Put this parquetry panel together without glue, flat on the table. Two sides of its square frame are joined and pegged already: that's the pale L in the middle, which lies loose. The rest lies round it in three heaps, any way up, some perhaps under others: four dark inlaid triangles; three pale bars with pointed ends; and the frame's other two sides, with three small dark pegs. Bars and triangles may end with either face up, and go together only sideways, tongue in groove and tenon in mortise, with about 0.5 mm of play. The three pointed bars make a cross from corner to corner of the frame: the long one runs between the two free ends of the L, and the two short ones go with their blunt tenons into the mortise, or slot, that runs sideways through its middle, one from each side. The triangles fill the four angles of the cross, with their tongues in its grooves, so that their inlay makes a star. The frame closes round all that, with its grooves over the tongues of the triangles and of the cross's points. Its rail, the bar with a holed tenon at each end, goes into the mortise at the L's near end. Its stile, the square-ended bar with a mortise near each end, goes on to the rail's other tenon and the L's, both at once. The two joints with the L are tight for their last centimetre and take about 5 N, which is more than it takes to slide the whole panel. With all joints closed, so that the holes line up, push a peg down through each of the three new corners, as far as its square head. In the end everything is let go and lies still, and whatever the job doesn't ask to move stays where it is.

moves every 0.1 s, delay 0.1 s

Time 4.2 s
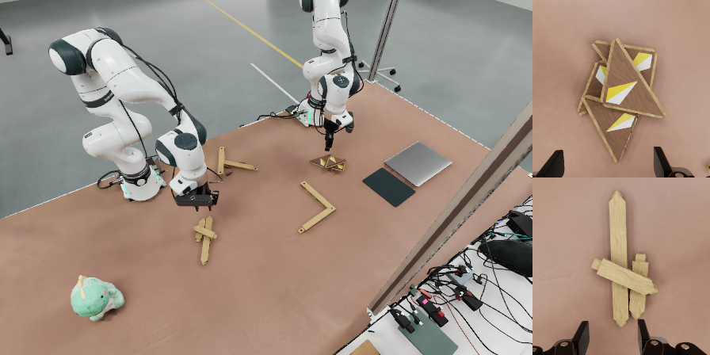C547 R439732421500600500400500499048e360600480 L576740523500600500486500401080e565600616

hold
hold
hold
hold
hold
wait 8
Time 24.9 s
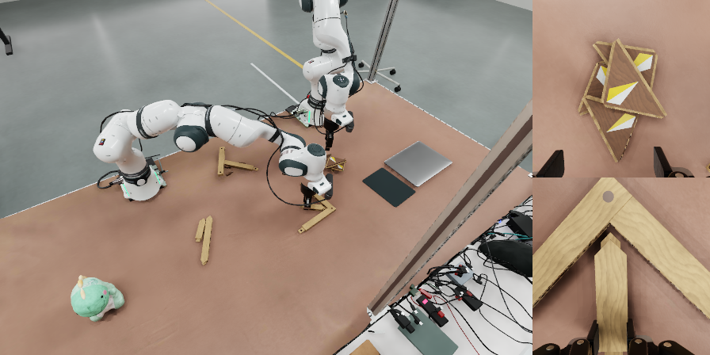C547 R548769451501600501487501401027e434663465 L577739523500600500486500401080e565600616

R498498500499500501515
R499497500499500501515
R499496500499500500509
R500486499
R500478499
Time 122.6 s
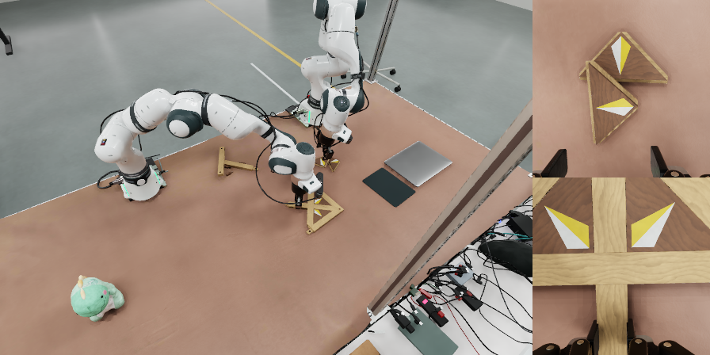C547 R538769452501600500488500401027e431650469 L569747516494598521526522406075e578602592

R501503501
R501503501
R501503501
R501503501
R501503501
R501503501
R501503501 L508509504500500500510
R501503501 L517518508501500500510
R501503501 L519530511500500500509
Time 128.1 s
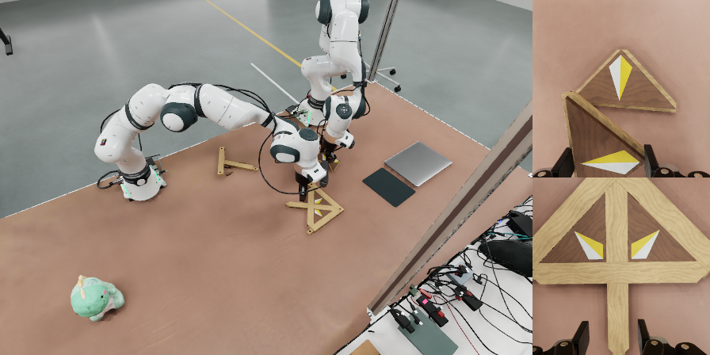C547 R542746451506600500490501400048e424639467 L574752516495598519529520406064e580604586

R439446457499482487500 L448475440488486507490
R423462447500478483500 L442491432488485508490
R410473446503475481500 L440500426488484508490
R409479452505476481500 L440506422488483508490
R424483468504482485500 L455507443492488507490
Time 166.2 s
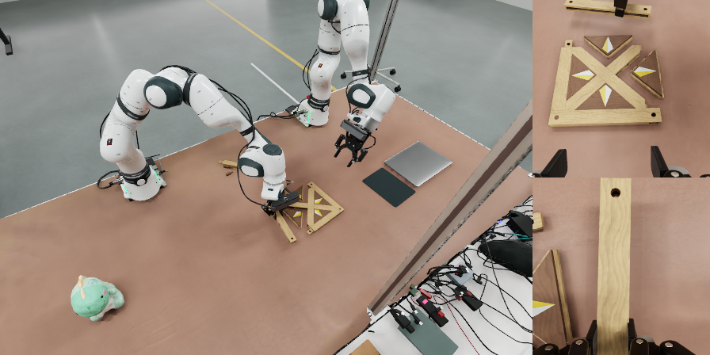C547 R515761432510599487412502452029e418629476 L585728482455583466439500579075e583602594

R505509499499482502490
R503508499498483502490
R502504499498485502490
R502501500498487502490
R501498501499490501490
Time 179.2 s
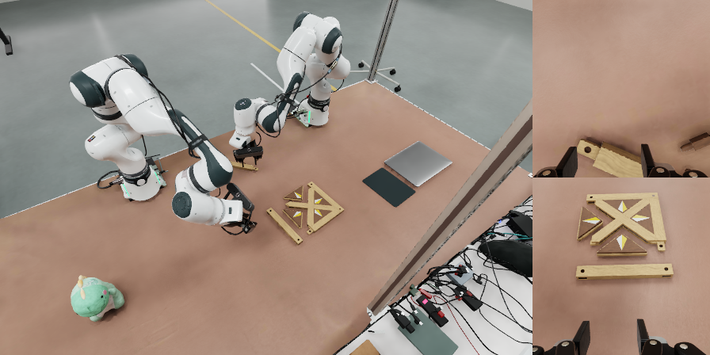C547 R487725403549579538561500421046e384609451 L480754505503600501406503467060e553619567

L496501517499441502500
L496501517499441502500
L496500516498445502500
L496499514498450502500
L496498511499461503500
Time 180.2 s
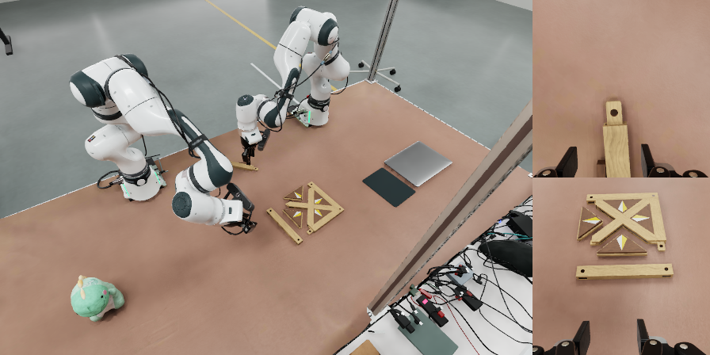C547 R487725403549579538562500421046e384609451 L481756514503600501471501404060e550616574

L493497499500496503500
L493497499500496503500
L495497499499497502500
L496498500
L498499501
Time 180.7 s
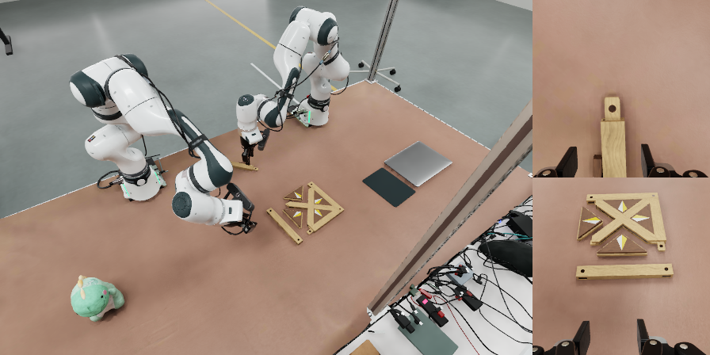C547 R487725403549579538562500421046e384609451 L479755513500600500474500403060e550615574

hold
hold
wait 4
L500510499
L500520499
L500520499
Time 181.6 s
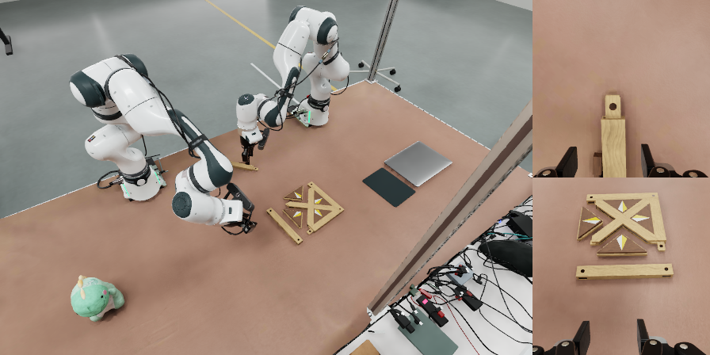C547 R487725403549579538562500421046e384609451 L480756514500600500475500403060e549616574

L499525499
L497526498
L497523497
L497521496
L497519495
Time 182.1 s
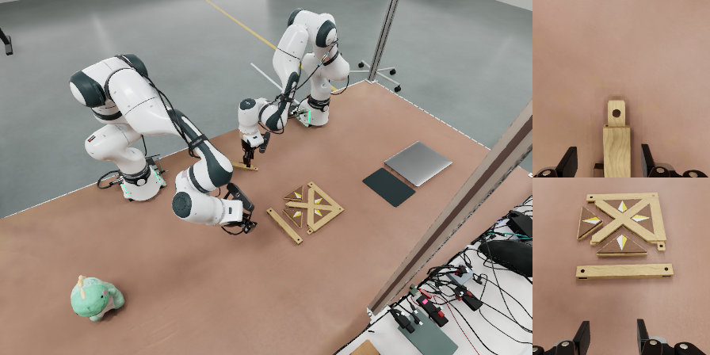C547 R487725403549579538562500421046e384609451 L480762515499600501475501403060e548617572

L497518495
L496515495
L496515494
L496515494
L496516493
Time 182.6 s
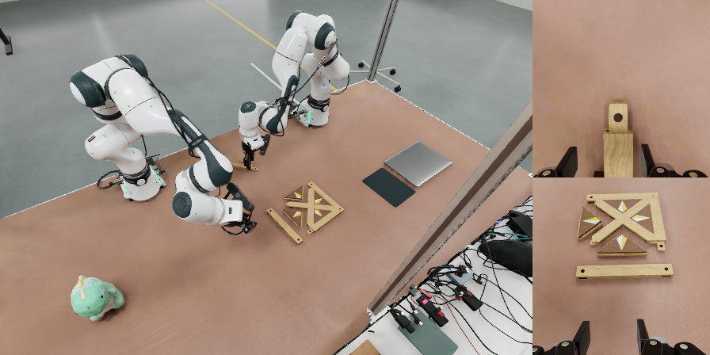C547 R488725403549579538562500421046e384609451 L480765515499600501476501403060e547619571

L496515493
L496513493498502499500
L496511493498502499500
L497509493498502499500
L497508493498502498500
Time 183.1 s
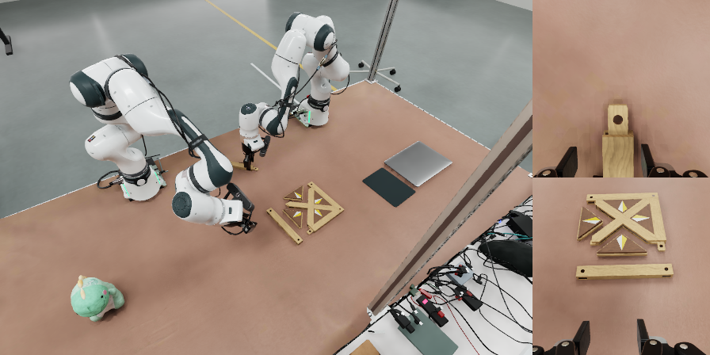C547 R488725403549579538562500421046e384609451 L480767515498600501476500403060e546620570

L498508493499502498500
L497507494
L497506495
L498504497
L499501498
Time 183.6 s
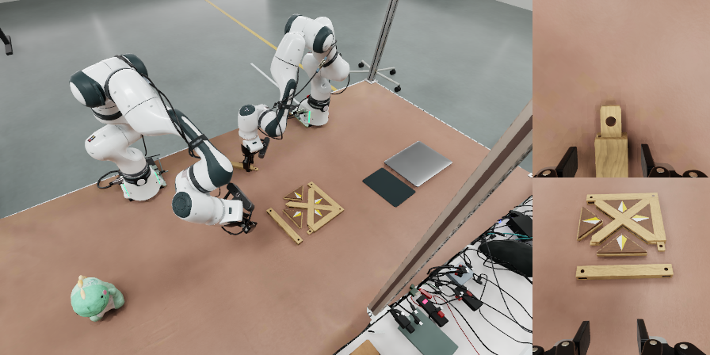C547 R488725403549579538562500421046e384609451 L479769513499600500474500403060e545622569

hold
L502497501
L502497502
L502498502
L502498502
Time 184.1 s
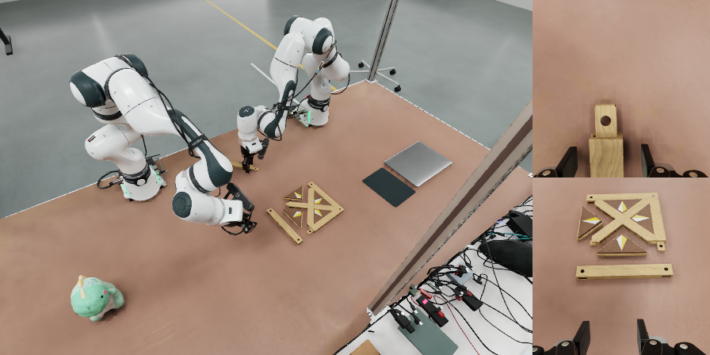C547 R488725403549579538562500421046e384609451 L479770513500600500474500403060e545622568

L502497501
L501497501
L501497501
L501497501
L501498501
L501498501
L501499502
L501500502
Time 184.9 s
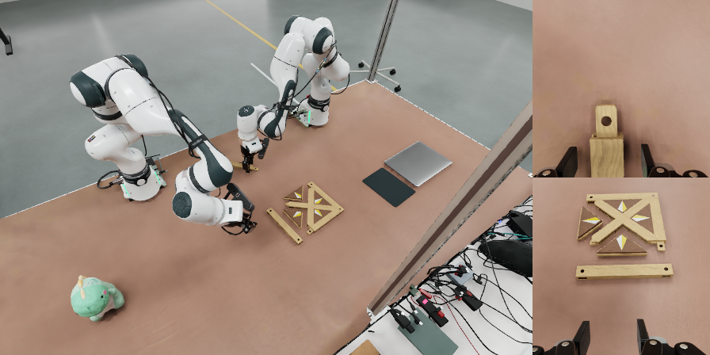C547 R488725403549579538562500421046e385609451 L479769513500600500474500403060e545622568

L501500502
L501501502
L501501502
hold
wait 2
L499499500499500501460
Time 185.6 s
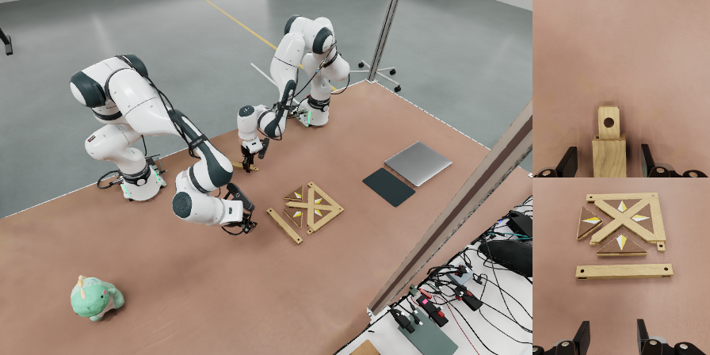C547 R488725403549579538562500421046e385609451 L480769513500600500474500403060e545622568

L499499500499500501460
L499499500499500501460
L499500499500500501460
L499500499500500500472
L499500499500500500472
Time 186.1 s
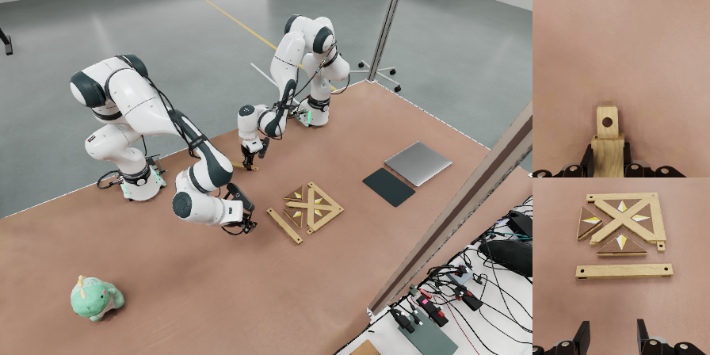C547 R488725403549579538562500421046e385609451 L480769514500600500474500403028e545621569

L499487499500500500472
L499474499
L501454497500503500490
L505439497501505500490
L514440486501520499490
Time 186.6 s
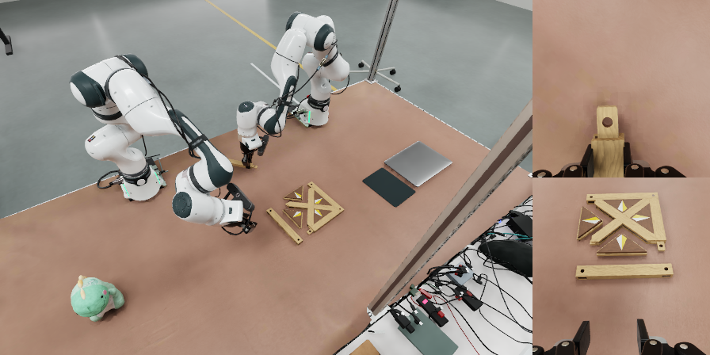C547 R488725403548579538562500421046e385609451 L478760512500600498473498404028e548618571

L522448476502534500490
L527469467503546500490
L528487462503552500490
L525500459504555500490
L521505457504556500490
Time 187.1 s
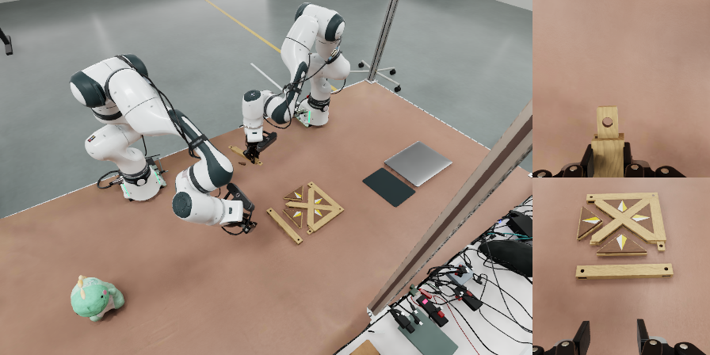C547 R488725403548579538562500421046e385609451 L490745501500600497427498432028e557613574

L519506455504557500490
L517507452503558500490
L517507451503558500490
L517507451503558500490
L518507450503558500490
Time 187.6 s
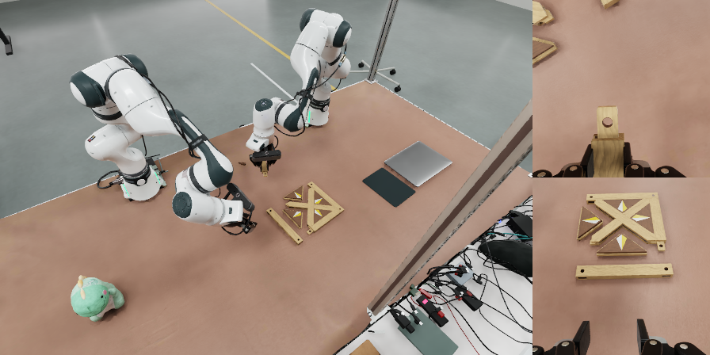C547 R488725403548579538562500421046e385609451 L501745485500600498400500500028e563616566

L518506450503558500490
L518510450503557500490
L518513451503557500490
L513532459503546501490
L507550468504535501490
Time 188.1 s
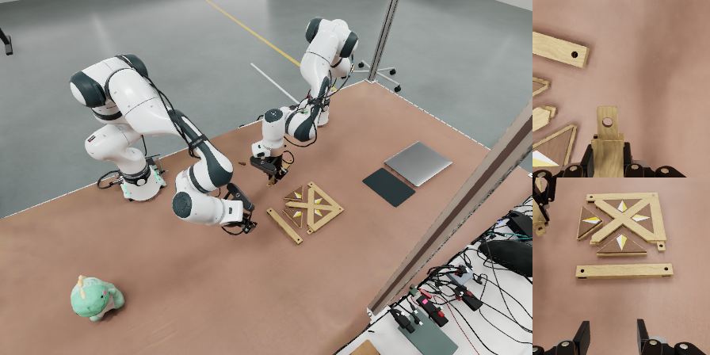C547 R488725403548579538562500421046e385609451 L511747468501600497425503566028e568623557

L500554480504522501490
L493550487503513502490
L491533490502507502490
L493518491501504502490
L495507491501503501490
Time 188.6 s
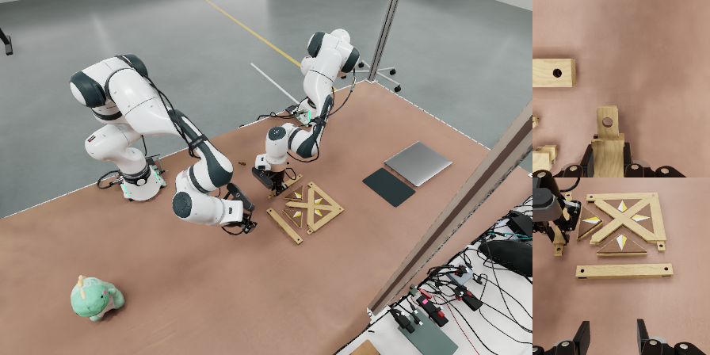C547 R488725403548579538562500421046e385609451 L512762465501600500437500578028e570632549

L496503491
L497503492
L497504494501503501490
L497506496
L497506498e494506497
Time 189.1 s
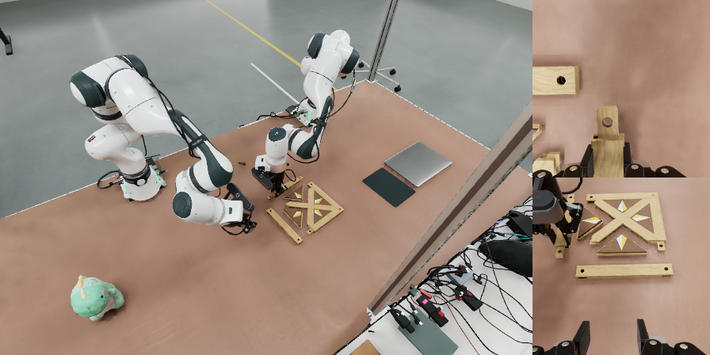C547 R488725403548579538562500421046e385609451 L511761463500600499439501579028e570633548

L498505499e494504498
L498503500
L498500501
L499498502
L501497502
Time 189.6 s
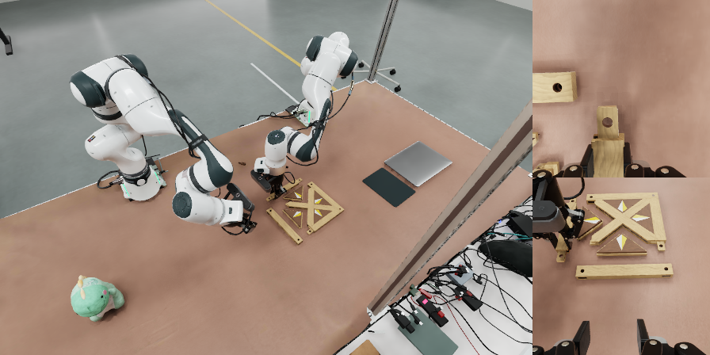C547 R488725403548579538562500421046e385609451 L510763463500600500439500579028e569635547

L502497502
L502497502
L502497502
L502497502
L502497502
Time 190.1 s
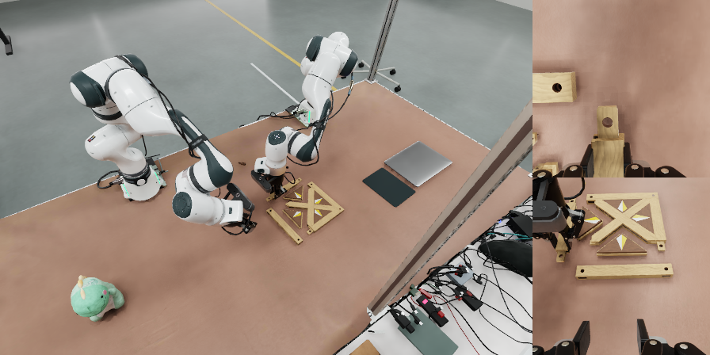C547 R488725403548579538562500421046e385609451 L510763463499600501439499579028e569635547

L502498502
L501499502
L501500503
L501500503
L501500503
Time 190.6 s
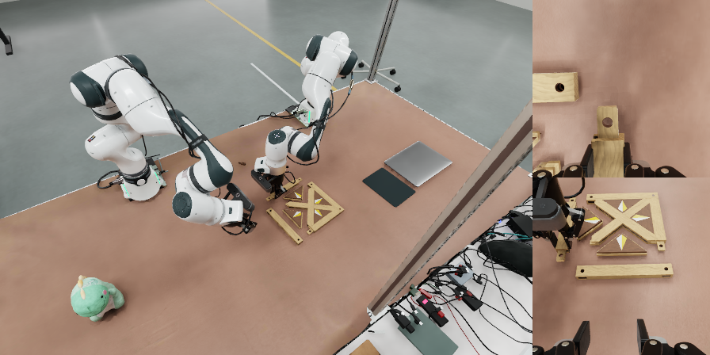C547 R488725403548579538562500421046e385609451 L511762463499600500439499579028e569634547

hold
hold
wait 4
L499506498
L499510497
L499511496
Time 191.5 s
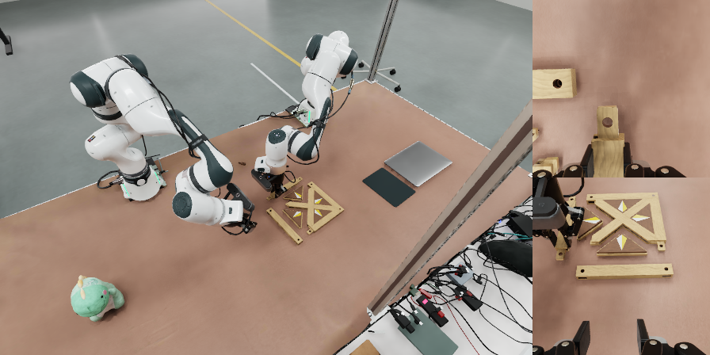C547 R488725403548579538562500421046e385609451 L511762463500600501439499579028e569634548

L498513496
L496515496
L495517496
L495515496
L495515496
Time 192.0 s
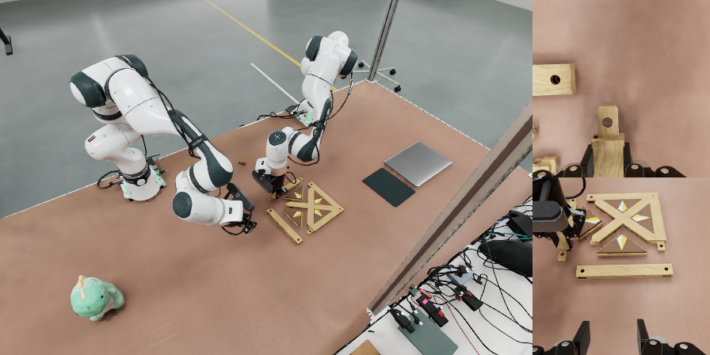C547 R488725403548579538562500421046e385609451 L512765464500600501439499579028e568635547

L496515496
L496513495
L496511495
L496509495
L496508495
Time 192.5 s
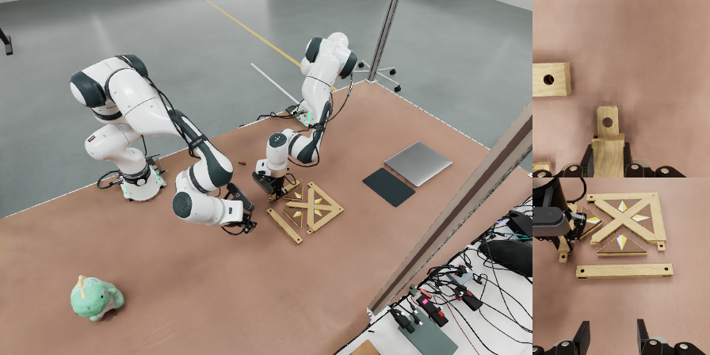C547 R488725403548579538562500421046e385609451 L512767464500600502439499579028e568636546

L496507495
L497507495
L498506495
L499503495
L500501494
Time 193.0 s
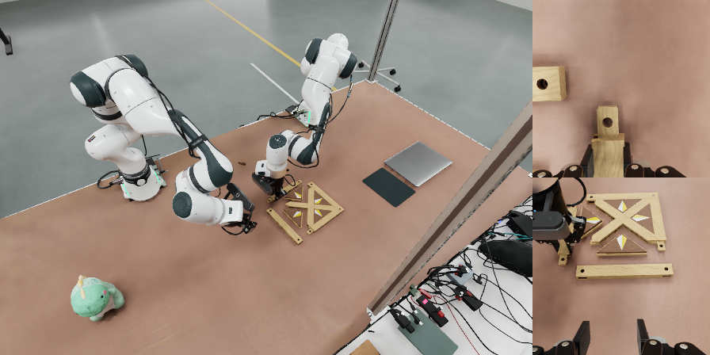C547 R488725403548579538562500421046e385609451 L511769464499600501439498579028e568637546

L500499495
L500500497
hold
hold
hold
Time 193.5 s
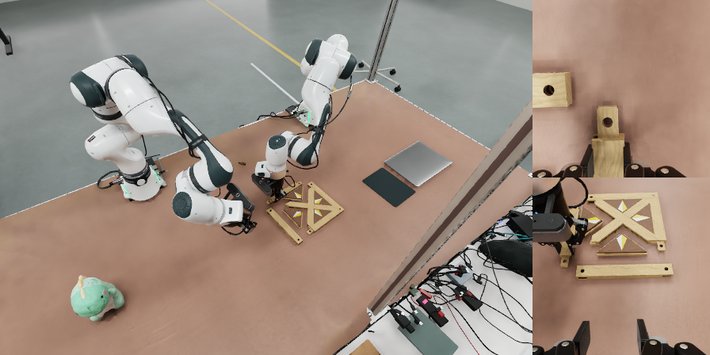C547 R488725403548579538562500421046e385609451 L511769462499600500439500579028e568638545

hold
L500500502
L500500502
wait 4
L501498501500501500518
L501498501500501500518
